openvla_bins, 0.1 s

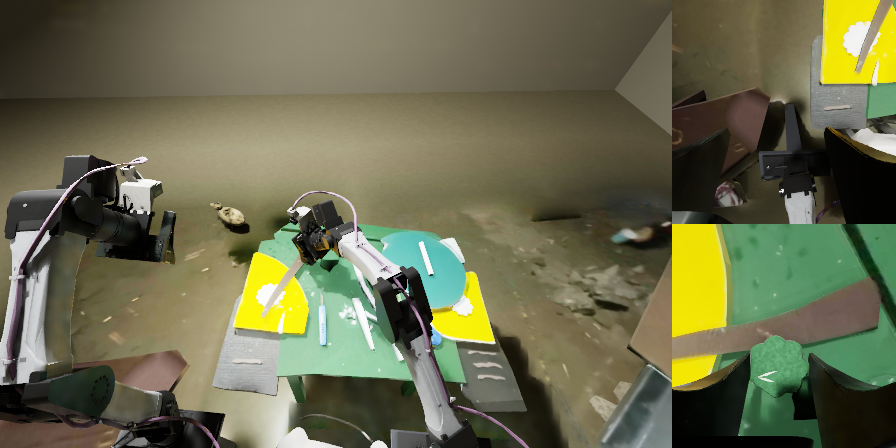R -88 93 995, -60 18 78, 58 -57 58, 52. L -390 66 664, 4 20 98, 99 10 -6, 87. Camera 884, 1 -64 -77

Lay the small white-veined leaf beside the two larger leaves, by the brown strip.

129 127 134 127 134 136 135 128 128 128 128 128 128 255
